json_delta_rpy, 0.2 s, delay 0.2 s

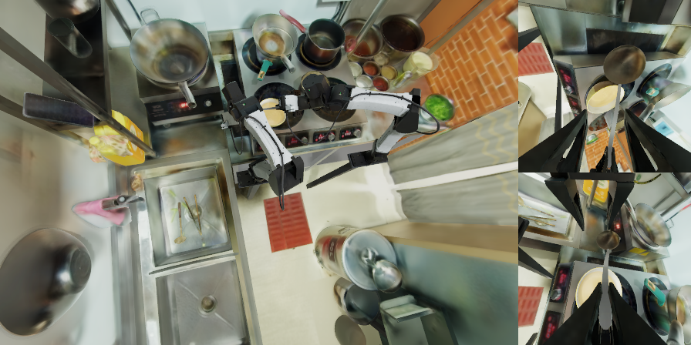R 241 184 556, 30 72 -62, 89 3 46, 11. L 229 313 533, 41 -26 -87, 91 10 40, 50. Camera -185 423 1288, 21 -13 -97, -19 -98 9

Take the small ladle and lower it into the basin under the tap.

{"right": {"position": {"x": 0.4, "y": 0.0, "z": 1.2}, "grip": 0.00}, "left": {"position": {"x": 2.0, "y": -5.3, "z": 4.4}, "rotation": {"roll": -0.1, "pitch": -0.3, "yaw": -1.2}}}
